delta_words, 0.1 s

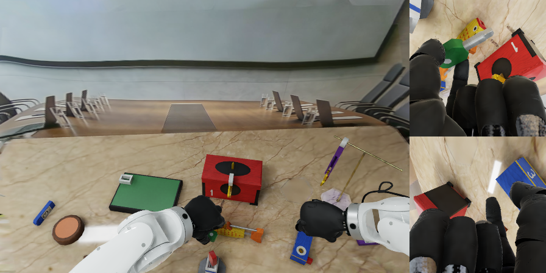R 286 731 380, 8 99 15, 89 0 -46, 25, tips 7 -129 187, 10 -163 188, -3 -130 114, 11 -124 105, 25 -126 96. L 5 700 335, 21 97 -14, 49 1 87, 22, tips -12 138 201, -13 161 187, -25 138 99, -4 131 97, 12 130 94. Camera 810, -1 71 70, 100 2 0

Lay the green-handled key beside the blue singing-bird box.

R right 0 open 3t500500500i500500500 L right 72 up 4 away 2 cw 1 close 22t500500500
